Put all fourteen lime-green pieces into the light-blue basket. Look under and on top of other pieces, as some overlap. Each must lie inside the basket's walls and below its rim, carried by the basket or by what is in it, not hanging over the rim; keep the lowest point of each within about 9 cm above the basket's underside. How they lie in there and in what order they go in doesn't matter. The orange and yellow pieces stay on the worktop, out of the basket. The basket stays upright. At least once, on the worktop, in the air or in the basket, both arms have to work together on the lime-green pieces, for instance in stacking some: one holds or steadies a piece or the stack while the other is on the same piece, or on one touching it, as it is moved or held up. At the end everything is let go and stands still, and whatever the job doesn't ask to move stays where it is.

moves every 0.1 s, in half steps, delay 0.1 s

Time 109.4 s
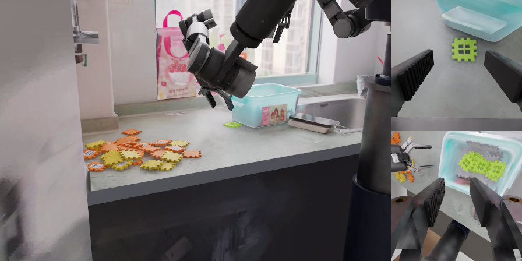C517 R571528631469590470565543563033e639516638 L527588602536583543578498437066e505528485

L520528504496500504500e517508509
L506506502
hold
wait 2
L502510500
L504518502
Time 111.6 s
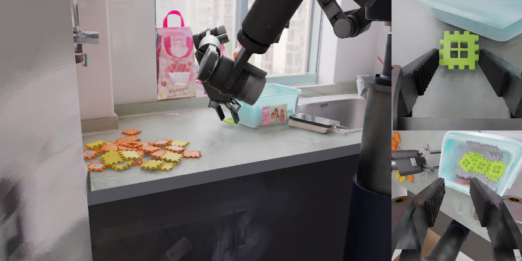C517 R571528631469590470565543563033e639516638 L531596603536581546578501438053e510534484

L450450456526494480490e468528400
L468442454526494480490
L486440451526494480490
L506436451526494480490
L512436453526494480490
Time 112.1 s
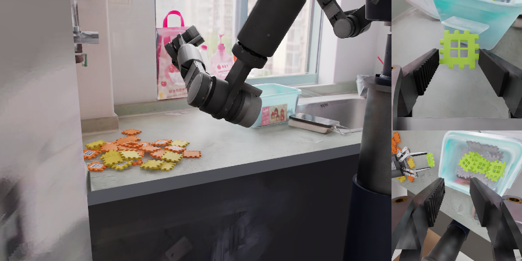C517 R571528631469590470565543563033e639516638 L525579594547558566581501441053e506542460

L517444459526494480490
L513452463526494480490
L508478475515498487490
L501500490
hold
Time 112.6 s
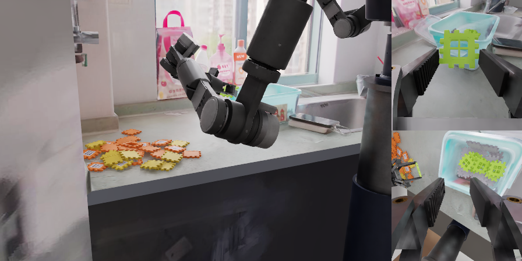C517 R571528631469590470565543563033e639517638 L528568586552536577583500445053e511550445

hold
hold
R487508491498496502500e498506494
R455530467491490507500e494520478
R419560436479482514500e491538461
R394584404469478518500e489554441
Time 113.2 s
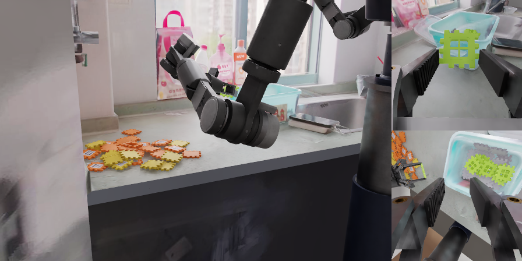C517 R564531628466587465560549564033e638519635 L528568586552536577583499444053e511550445

R387598385466480521500e490558429
R392600376466484521500e492558424
R408596383469490518500e494550428
R430578401477494514500e497538440
R461550435485496507500e499522462
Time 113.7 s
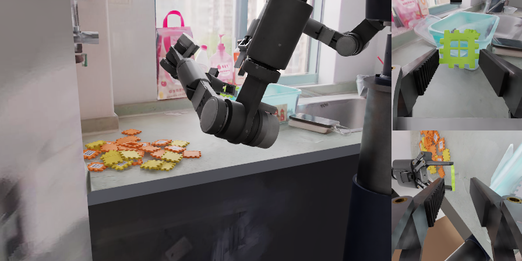C517 R536554601457567439539574554033e637531619 L528568586552536577583499444053e511550445

R488522471494498500500e499508484
R500506494
hold
hold
hold
R495506492500500500488
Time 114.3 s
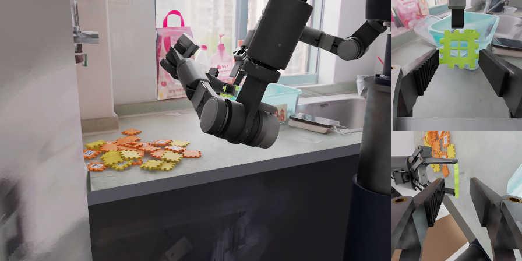C517 R533559595457563435537578551033e636534615 L528568586552536577583499444053e511550445

R493512485498500500488
R495508488498500500491
R495508490
R493510487
R495510488
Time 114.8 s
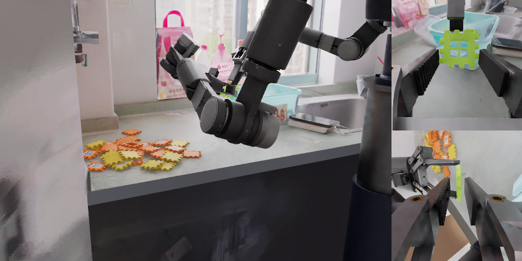C517 R532560593456563435537578551019e636534614 L528568586552536577583499444053e511550445

R497508488
R497510488e508504503
R495510488e508504505
R500510496
R500502498500500500487
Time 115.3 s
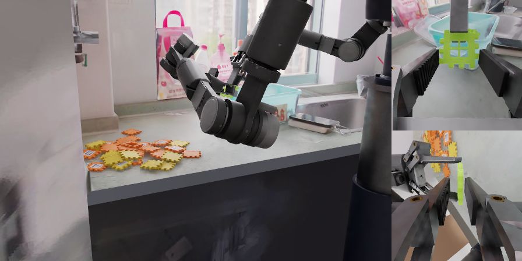C517 R530563589457562435536578551019e636535613 L528568586552536577583499444053e511550445

R500500500500500500487
R500502500500500500493
hold
hold
hold
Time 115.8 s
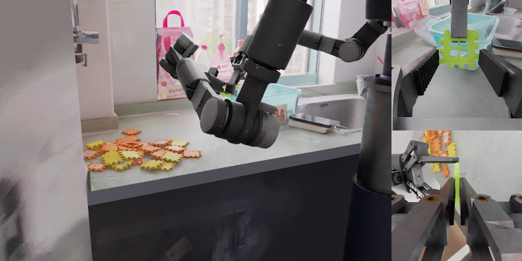C517 R530563590457563435536578551005e637535613 L528567586552536578583499445053e511550445

R500492500 L500494502
R500486500 L500488504
R500480500 L500482502
R500476500 L500476500
R500478500 L500476500
R498480500 L500478502
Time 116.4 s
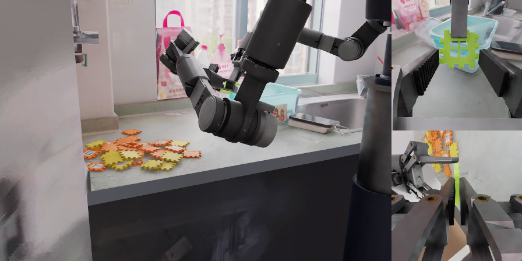C517 R531560590457563435537578551005e636534614 L528564586552536577583499445053e510550445

R498488500 L500488502
R500496500e505498510 L500496500e490494495
Re507500509 Le491494493
hold
hold
